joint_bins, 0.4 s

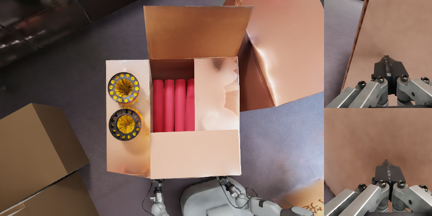R joints -60 65 -53 60 11 27 48, 304 -32 395, 86 36 -36, 47 -82 32, 0. L joints 67 -66 -20 -34 -53 -27 43, 401 374 382, 90 -23 -36, -7 -91 40, 0. Camera 723 268 1794, 8 -2 -100, -24 -97 0

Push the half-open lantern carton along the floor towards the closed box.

128 121 127 133 129 130 125 0 124 130 129 133 129 129 133 0
